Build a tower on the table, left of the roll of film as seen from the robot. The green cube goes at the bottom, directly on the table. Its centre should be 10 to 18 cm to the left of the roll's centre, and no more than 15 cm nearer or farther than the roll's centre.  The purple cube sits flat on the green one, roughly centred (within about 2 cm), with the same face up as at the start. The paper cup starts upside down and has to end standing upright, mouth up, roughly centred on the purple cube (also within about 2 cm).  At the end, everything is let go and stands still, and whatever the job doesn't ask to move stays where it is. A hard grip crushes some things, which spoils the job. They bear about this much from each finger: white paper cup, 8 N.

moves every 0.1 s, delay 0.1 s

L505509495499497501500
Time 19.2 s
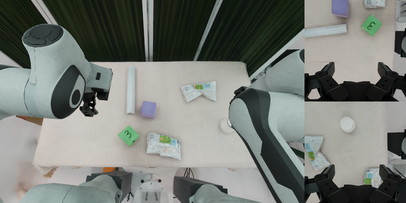C569 R573650290499600500489500401085e562565173 L448647302500600502492502400085e437565183

L510518491498493501500
L519533483497485503500
L523540480496478505500
L525545478495473507500
L525545480495470508500
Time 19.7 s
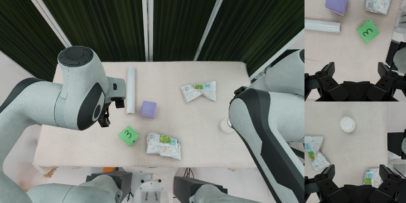C569 R573650290499600500489500401085e562565173 L456661294494600495520496402085e440565184

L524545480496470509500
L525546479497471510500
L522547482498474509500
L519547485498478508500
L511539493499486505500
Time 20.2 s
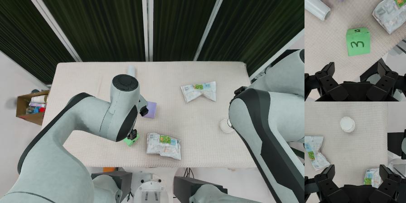C569 R573650290499600500489500401085e562565173 L467683284484597483565497424085e448561195

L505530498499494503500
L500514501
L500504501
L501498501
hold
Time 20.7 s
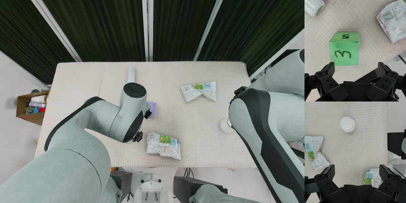C569 R573650290499600500489500401085e562565173 L470695282482596479574500433085e451558209

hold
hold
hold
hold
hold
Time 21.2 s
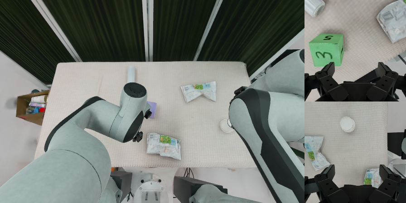C569 R573650290499600500489500401085e562565173 L470695282481596479574500433085e451558209

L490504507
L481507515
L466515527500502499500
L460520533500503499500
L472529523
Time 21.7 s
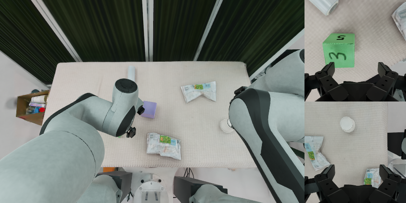C569 R573650290499600500489500401085e562565173 L460699289481596480573500432085e451557217

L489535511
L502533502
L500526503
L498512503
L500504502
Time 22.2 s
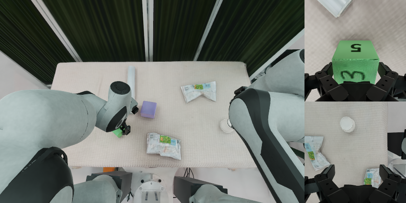C569 R573650290499600500489500401085e562565173 L455713293481596480573500431085e446559239

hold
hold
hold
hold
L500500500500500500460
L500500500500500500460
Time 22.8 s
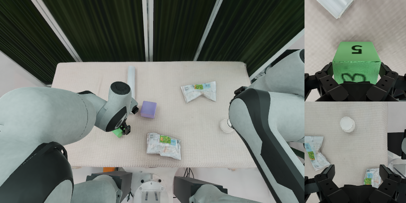C569 R573650290499600500489500401085e562565173 L455714293481596480572500431083e446559240

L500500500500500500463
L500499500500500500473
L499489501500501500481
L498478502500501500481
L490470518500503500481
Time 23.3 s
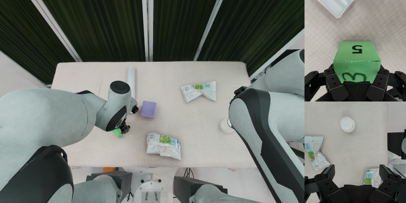C569 R573650290499600500489500401085e562565173 L454713293481596480572500431063e446559239

L483472532500506500490
L475486547499509500490
L472497551499511500490
L473505551499511500490
L473503551500512500490
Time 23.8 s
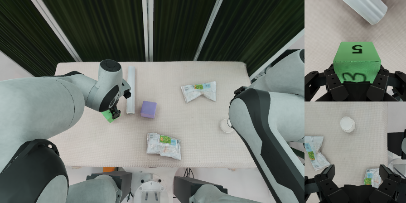C569 R573650290499600500489500401085e562565173 L445702311479596483563500422063e444559238

L475508546500510501490
L479516540500507501490
L488523524500504500490
L494521512
L499515501
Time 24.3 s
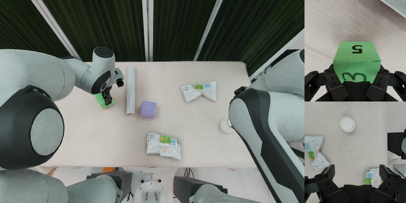C569 R573650290499600500489500401085e562565173 L433710332477596486550499413063e435566258

L500511501
L500507501
L499503502
L499500502
hold
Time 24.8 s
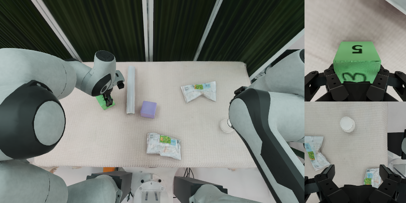C569 R573650290499600500489500401085e562565173 L433713332476596486550500413063e434568261

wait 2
L499501501500501500521
L500500501500501500521
L500487501500500500521
L500473500500500500513
L513455495499504499500
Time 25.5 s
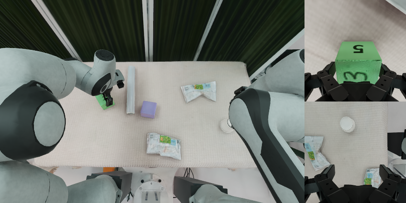C569 R573650290499600500489500401085e562565173 L433711333476596487549500413082e435567259

L527449491499508497500
L548464485499513493500
L558480483499517491500
L563493482499521490500
L562492485501523490500
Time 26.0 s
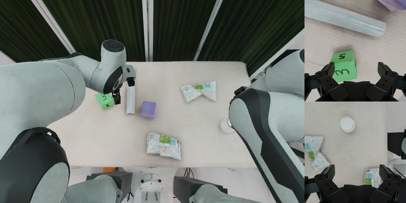C569 R573650290499600500489500401085e562565173 L455693328483598491527496404084e444560242

L560490484502522490500
L560491483502522490500
L559497484502520492500
L558503485502517493500
L538516490501511496500
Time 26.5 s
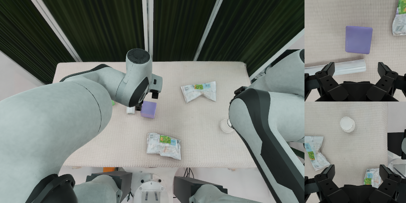C569 R573650290499600500489500401085e562565173 L488689321497600499485499401084e450558235

L519526495500505498500
L501519501
L500505501
L500495500
L500497499
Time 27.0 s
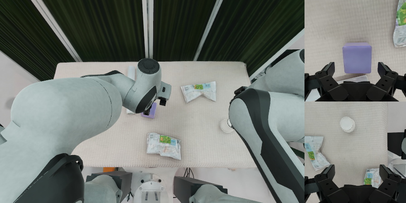C569 R573650290499600500489500401085e562565173 L495696319500600500478500402084e450560241

hold
hold
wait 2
L499511499500499500500
L497523499500498500500
L497535500
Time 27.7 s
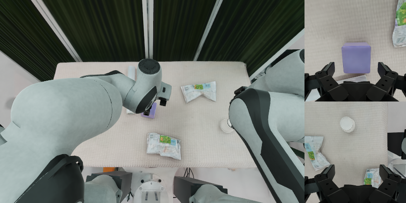C569 R573650290499600500489500401085e562565173 L495699318500600499479499402084e450560243

L498538501
L500530502
L501523502
L500510503
L500503501
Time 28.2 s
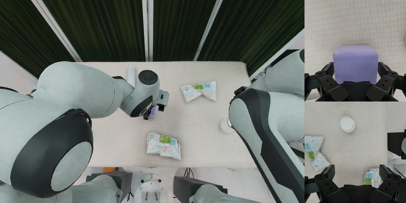C569 R573650290499600500489500401085e562565173 L495714318500600499480499402084e449566257

hold
hold
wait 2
L499499500501500500460
L499499500501500500460
L499499500500500500463
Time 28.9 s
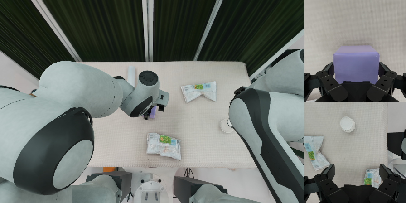C569 R573650290499600500489500401085e562565173 L495714319500600500480500402077e449566257

L500500500500500500473
L499488500500499500482
L497476501500499500481
L478463505500494500481
L461461508499488500490
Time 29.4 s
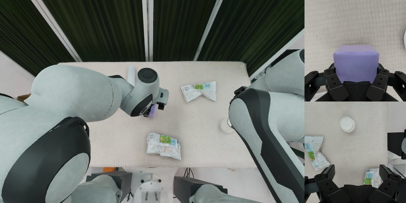C569 R573650290499600500489500401085e562565173 L493708319500600500483500401063e449563252

L446472511499484499490
L445480512500482499490
L445485512500480500490
L444483512500479500490
L444481513500480500490
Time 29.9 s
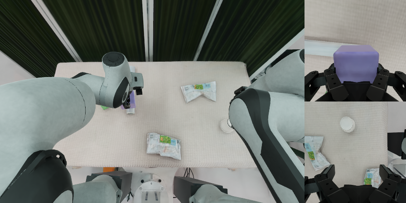C569 R573650290499600500489500401085e562565173 L468696325500600500513500401063e446558237

L444482513500481500490
L447490513499483500490
L449496513499486500490
L467510509500492500490
L484519505500497500490
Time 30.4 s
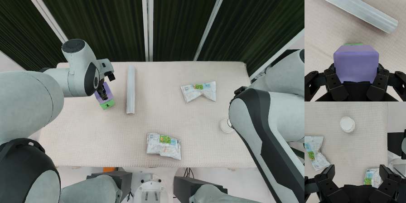C569 R573650290499600500489500401085e562565173 L436689332500600500548500412063e441558236

L500520501
L500514501
L499505501
hold
hold
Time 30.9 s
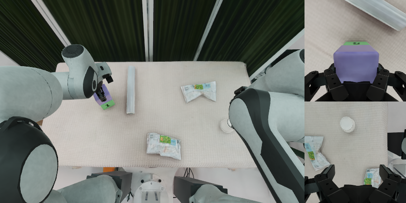C569 R573650290499600500489500401085e562565173 L434696333500600500549500413063e439560242

hold
R508507504497506503500 L500500501500500500521
R515515508494513505500 L500500501500500500521
R524522513489521508500 L500489501500500500521
R524522516486526510500 L500478501500500500513
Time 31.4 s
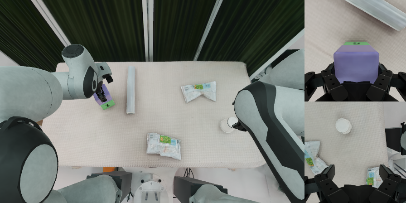C569 R576653291495600496479495402085e562563178 L434696333500600500549500413071e439560242

R523520515482528510500 L497460493500498500500
R522518514481528508500 L494452487
R519516513479527506500 L485456473500494500500
R518515511479527505500 L478465463499490499500
R519514512477526504500 L474476455499489499500
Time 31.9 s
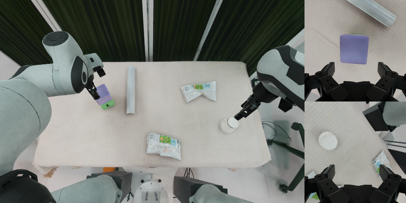C569 R589666298470591470433458439085e570557215 L429676326499600500556501417084e445557223

R519515512476525503500 L474479455500489499500
R518514512474524502500 L475481457500490500500
R518514512473523501500 L475482458500491500500
R518514512472521499500 L481485468500495500500
R519514513471519498500 L486489475500498499500
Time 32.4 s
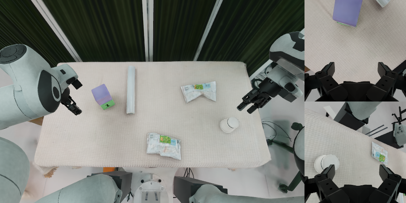C569 R598674302451572452419441495085e580566244 L416666306499600500570500428084e453559201

R519515513470517497500 L495496488
R520515514469517497500 L499499496
R521518513468515496500
R521521513468513495500
R517528510468510495500
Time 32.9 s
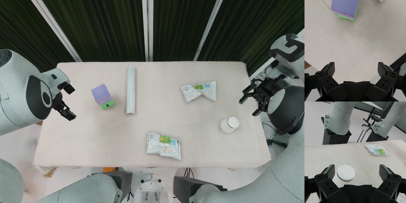C569 R609684307435540436424466556085e595594270 L412664300500600500571500430084e455562195

R513532507468508495500
R503530500477505496500
R496525496487503497500
R495508497495501498500
hold
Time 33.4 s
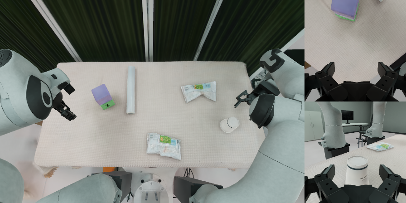C569 R611699307430517431430500571085e603622280 L412664300500600500571500430084e455562195

hold
hold
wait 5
R493510494
R487520487
R474531475
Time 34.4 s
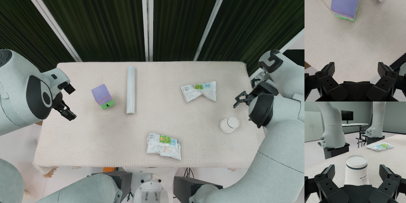C569 R610702306430517431430500571085e602622280 L413664300500600500571500430084e455562195

R467533468
R470522470
R477511476
R487501487
R491501491
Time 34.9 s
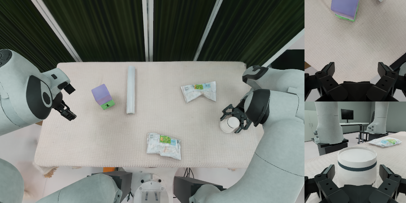C569 R597713294430516431430500571085e595615282 L413664300500600500571500430084e455562195

R495502495
R498501497
R499500500
R500499500
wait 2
R499500499500500499477
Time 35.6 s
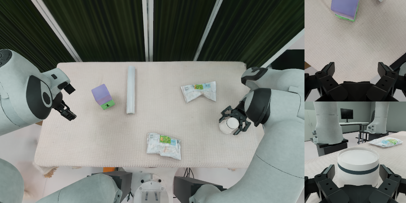C569 R595714292430517431430500571085e594612281 L413664300500600500571500430084e455562195

R499500499500500499477
R499499500500500500480
R500499500500500500490
hold
hold
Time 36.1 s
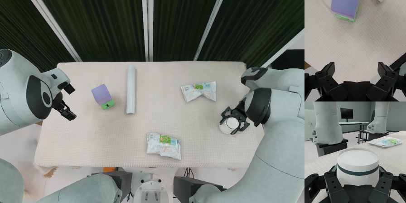C569 R595713291430517431430500571062e593612281 L413664300500600500571500430084e455562195

R500487500
R500476500
R501468500
R500470499
R499485498
